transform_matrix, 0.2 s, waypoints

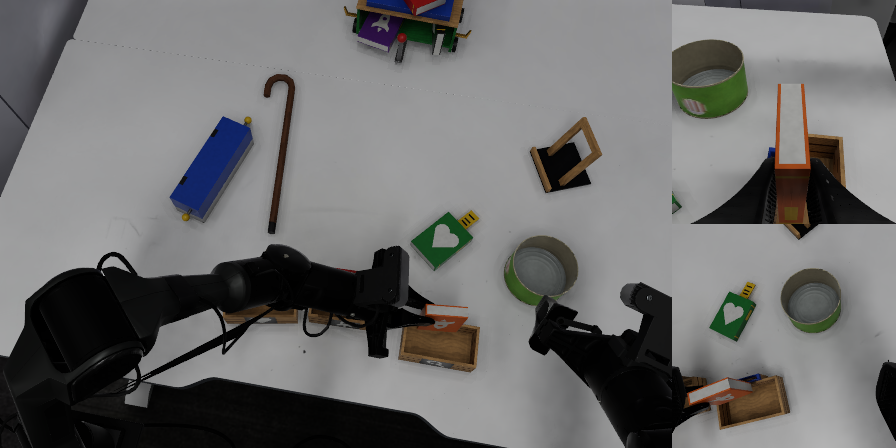R 226 -276 300, 65 5 -75, -20 -95 -24, 97. L 258 -118 123, 8 -86 -50, -99 -11 2, 16. Camera 30 -37 944, 38 7 -92, 19 -98 0
right matrix: 0.731 -0.197 0.654 0.226 -0.304 -0.951 0.053 -0.276 0.611 -0.238 -0.755 0.300; gripper: 0.097
left matrix: 0.072 -0.994 0.085 0.258 -0.491 -0.109 -0.864 -0.118 0.868 0.020 -0.496 0.123; gripper: 0.016

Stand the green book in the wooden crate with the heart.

right matrix: 0.738 -0.289 0.609 0.270 -0.370 -0.929 0.007 -0.265 0.564 -0.231 -0.793 0.290; gripper: 0.094
left matrix: 0.190 -0.966 0.175 0.271 -0.443 -0.244 -0.863 -0.108 0.876 0.087 -0.474 0.139; gripper: 0.000
